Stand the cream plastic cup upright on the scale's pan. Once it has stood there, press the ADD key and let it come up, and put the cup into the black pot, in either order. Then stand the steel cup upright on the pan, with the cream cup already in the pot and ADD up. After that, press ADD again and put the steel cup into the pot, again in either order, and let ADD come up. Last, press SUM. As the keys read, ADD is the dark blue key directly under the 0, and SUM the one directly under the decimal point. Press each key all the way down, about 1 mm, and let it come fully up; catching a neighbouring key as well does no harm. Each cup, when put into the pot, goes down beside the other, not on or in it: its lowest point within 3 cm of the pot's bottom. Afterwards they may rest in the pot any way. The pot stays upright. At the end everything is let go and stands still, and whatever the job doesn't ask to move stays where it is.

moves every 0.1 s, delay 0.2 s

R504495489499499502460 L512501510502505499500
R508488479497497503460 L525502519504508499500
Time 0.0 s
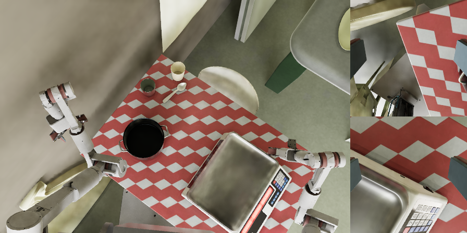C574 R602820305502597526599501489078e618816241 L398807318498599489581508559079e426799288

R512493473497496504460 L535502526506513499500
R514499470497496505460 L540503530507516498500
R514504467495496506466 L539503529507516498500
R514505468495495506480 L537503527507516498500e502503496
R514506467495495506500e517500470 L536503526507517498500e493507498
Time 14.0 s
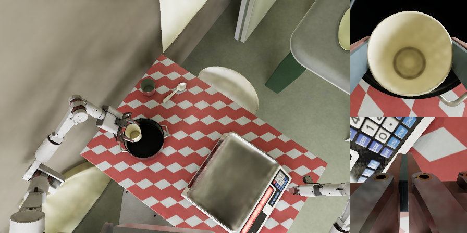C574 R615839268477597505597523507000e632815197 L455829324553583486473501404065e364805279

L500509499500500499514
L500502499500500499514
L500500500500500500512
hold
hold
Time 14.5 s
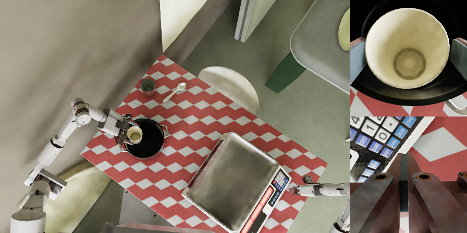C574 R615839268477597505597523507000e632815197 L454836324553584485472501404075e364808275

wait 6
L500484500
L500467500
L502462516501496500500
L504464531501493500500
L505477538500488500500
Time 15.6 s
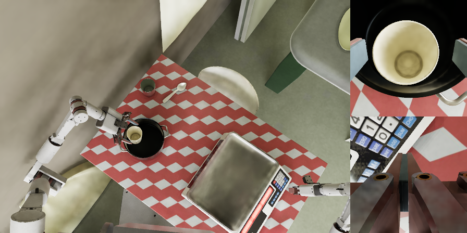C574 R615839268477597505597523507000e632815197 L454828325553584486474500404077e365806278

L505491541500483500500
L505498538500482500500e518504503
L505499535500482500500e519505502
L506499533500482499500
L504500533500483500500
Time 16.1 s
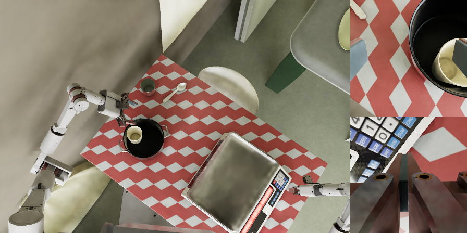C574 R615839268477597505597523507000e632815197 L457820344554584501501500400077e372802286

L504500534500483500500
L505499535500482500500
L506500536500482500500
L506501538500482500500e525500506
L508509540500486500500e526498507
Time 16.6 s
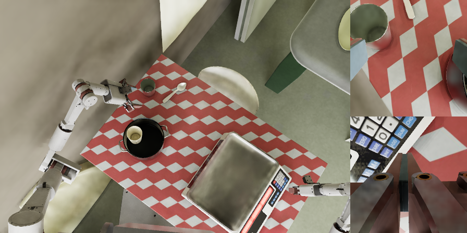C574 R615839268477597505597523507000e632815197 L458820364551584519535500406077e380803288

L511516540500491500500
L509522524500495500500
L507526509
L504516501
L501505499
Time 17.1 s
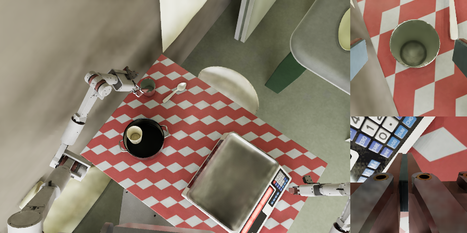C574 R615839268477597505597523507000e632815197 L462827381546584529553501415077e389802291

hold
hold
L504507501500499500500
L508514502500497500500
L510518503499497500500
L510519505499498500500
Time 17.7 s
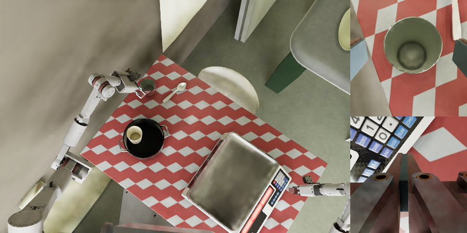C574 R615839268477597505597523507000e632815197 L464831382546584530553501415077e390803289

L508516505
L507513503
L504506501
hold
hold
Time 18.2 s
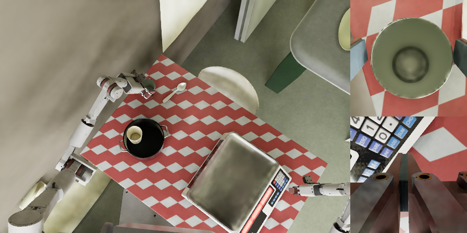C574 R615839268477597505597523507000e632815197 L468839384545584530556500417077e394805288

hold
L500500500500500500460
L500500500500500500460
L500500500500500500460
L500501500500500500460
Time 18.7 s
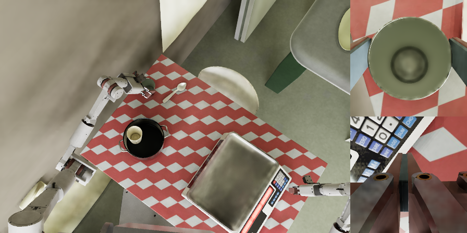C574 R615839268477597505597523507000e632815197 L468839384545584530556500417068e394805288

L500500500500500500460
L499500500500500500460
L503485497
L506470493
L518467481501503500490
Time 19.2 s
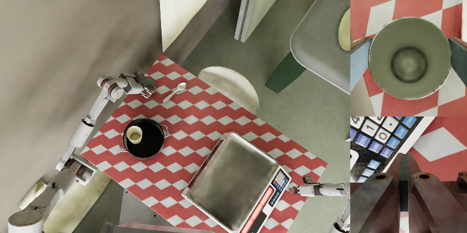C574 R615839268477597505597523507000e632815197 L468839384545584530556500417067e394805288

L528470470501505500490
L534476464500508499490
L535481462500511499490
L535484461500511500490e521502497
L536486461500512500490e522502497
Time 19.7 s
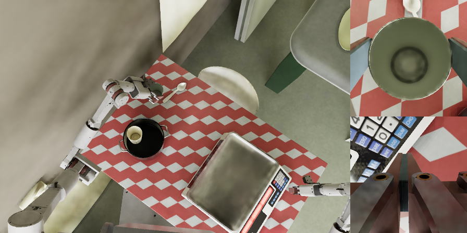C574 R615839268477597505597523507000e632815197 L480825371547584526548500412067e399804289

L537486461500513499490
L536486461500513500490
L536486460500513500490
L536486460501513500490
L535486461501513500490
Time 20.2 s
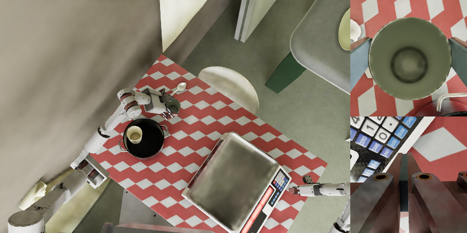C574 R615839268477597505597523507000e632815197 L498818349552584514527499404067e409804289

L536486460500514499490e512489509
L536486461500514499490e511487511
L533487462500513501490
L535486461500513500490
L536486461500513499490e517484510
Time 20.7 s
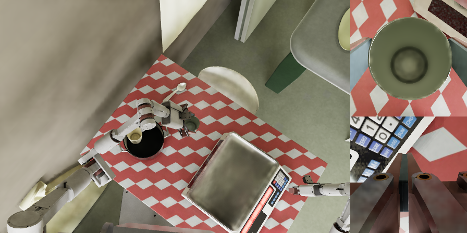C574 R615839268477597505597523507000e632815197 L517811328554584501502500400067e417799292

L535486460500512500490e516481511
L533486462501511501490
L535487460501510500490
L536489460500510500490
L535500461500506500490e520490499
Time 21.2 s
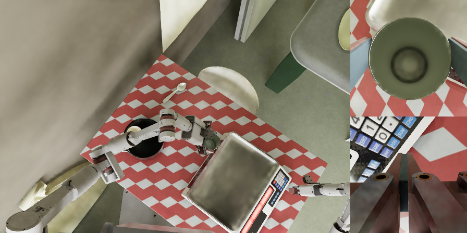C574 R615839268477597505597523507000e632815197 L536804307553584489480500402067e429792295

L534508463e515496495
L518520477
L507527490
L501517497
L500505499
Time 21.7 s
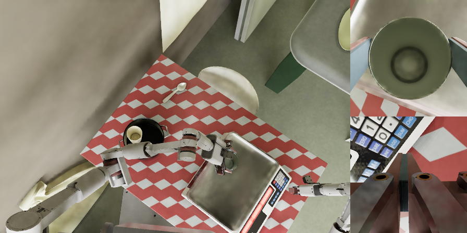C574 R615839268477597505597523507000e632815197 L551807291553584485473500404067e439789292

hold
hold
hold
R497504502 L500505500
R494509504 L500510500
R495508503 L500509500
